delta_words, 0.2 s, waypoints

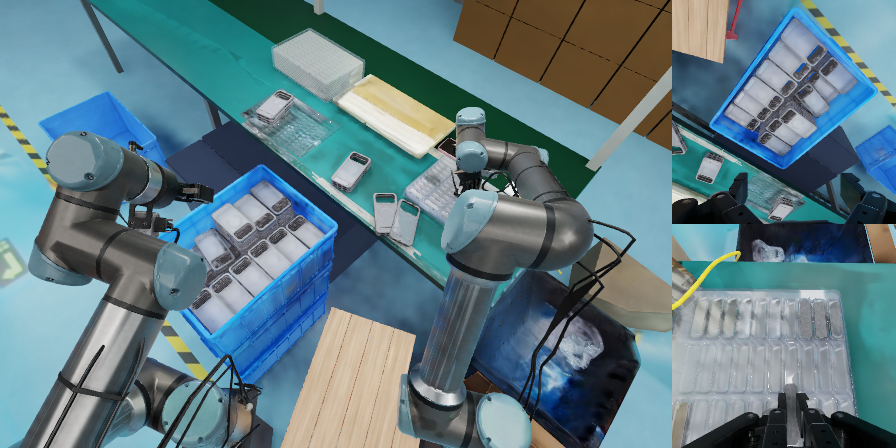R 459 963 723, 24 94 -24, -71 0 -71, 13. L -293 618 465, 4 88 48, -100 1 6, 88. Camera 1039, 2 84 55, 100 -3 0

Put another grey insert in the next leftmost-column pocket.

R left 19 down 2 away 17 tipaway 0 close 1 L right 0 open 1
